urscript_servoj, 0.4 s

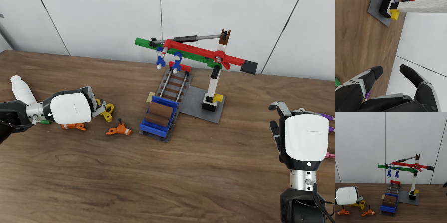R joints -7 -22 -2 -20 -70 4 9, 491 -267 182, 74 10 -67, 64 23 73, 27, tips -9 131 178, -6 179 172, -12 129 110, -34 125 105, -51 127 109. L joints -46 52 -64 29 91 -7 53, 539 222 84, 71 -7 -70, -14 -99 -5, 32, tips 54 129 170, 49 183 164, 41 132 105, 62 128 97, 78 128 96. Camera 170 -50 759, 46 6 -88, 12 -99 -1
servoj([-0.1202, -0.3852, -0.0312, -0.3478, -1.2275, 0.0640, 0.1500]) # right
rq_move(186) # right
set_thumb([-0.009, 0.131, 0.178]) # right
set_index([-0.006, 0.179, 0.172]) # right
set_middle([-0.012, 0.129, 0.110]) # right
set_ring([-0.034, 0.125, 0.105]) # right
set_little([-0.051, 0.127, 0.109]) # right
servoj([-0.8112, 0.9160, -1.1250, 0.4997, 1.5873, -0.1146, 0.9244]) # left
rq_move(174) # left
set_thumb([0.054, 0.129, 0.170]) # left
set_index([0.049, 0.183, 0.164]) # left
set_middle([0.041, 0.132, 0.105]) # left
set_ring([0.062, 0.128, 0.097]) # left
set_little([0.078, 0.128, 0.096]) # left

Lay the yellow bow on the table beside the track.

servoj([-0.1728, -0.3930, -0.1017, -0.1971, -1.0653, 0.0164, 0.0651]) # right
rq_move(173) # right
servoj([-0.8248, 0.9209, -1.1551, 0.4982, 1.5802, -0.1032, 0.9244]) # left
rq_move(180) # left
